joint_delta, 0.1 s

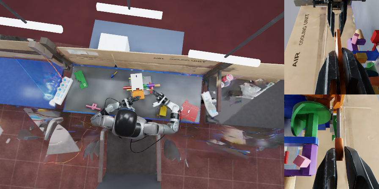R joints -10 -50 6 10 -59 -59 -24, 269 -117 121, 50 86 1, -2 0 100, 10. L joints -1 41 -32 -35 62 -15 -6, 206 -32 124, 50 -87 -1, 0 0 -100, 4. Camera 55 -72 1270, 15 2 -99, 15 -99 0

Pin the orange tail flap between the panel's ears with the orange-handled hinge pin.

R507511504478515511526490 L500500500500500500501496
